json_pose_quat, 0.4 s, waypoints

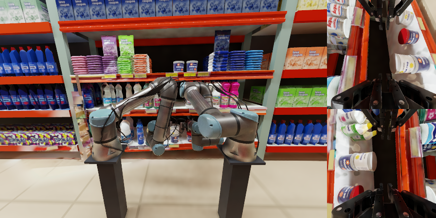R 466 -145 -116, 96 12 -23, 24 -3 97, 16. L 489 15 -113, 90 -36 -23, -23 4 -97, 15. Camera -559 14 277, 97 4 -25, 4 -100 -2
{"right": {"position": [0.466, -0.145, -0.116], "rotation": [0.395, 0.536, 0.574, 0.477], "gripper": 0.016}, "left": {"position": [0.489, 0.015, -0.113], "rotation": [0.334, -0.457, 0.638, -0.522], "gripper": 0.015}}

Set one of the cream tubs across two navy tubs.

{"right": {"position": [0.489, -0.107, -0.197], "rotation": [0.377, 0.521, 0.571, 0.510], "gripper": 0.015}, "left": {"position": [0.532, 0.037, -0.193], "rotation": [0.322, -0.418, 0.658, -0.537]}}
